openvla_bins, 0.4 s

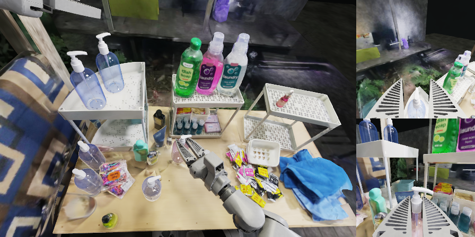R 13 89 658, -57 -58 58, 82 -41 39, 26. L -231 -274 396, 44 -32 84, 83 49 -24, 64. Camera 753, 10 -57 -82

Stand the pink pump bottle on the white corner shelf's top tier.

132 122 115 128 129 128 0 128 128 128 128 128 128 140
